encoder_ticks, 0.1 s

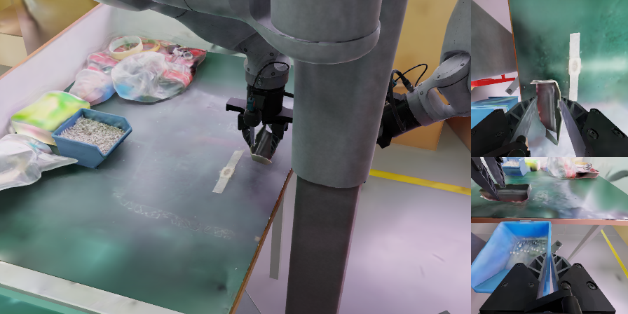R joints 8 43 -119 -111 13 -37 -45, -17 -226 3, 74 -1 -67, -1 -100 0, 3. L joints 2 -102 35 -108 54 -46 -40, 139 -102 35, -1 0 -100, 100 -4 -1, 36. Camera -86 739 678, 25 -75 -61, -95 -32 0
2140,2543,691,786,2195,1630,1534,3,2069,886,2450,817,2663,1528,1594,36

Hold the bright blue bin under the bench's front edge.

2103,2520,703,751,2185,1629,1516,0,2041,896,2472,787,2669,1558,1607,35
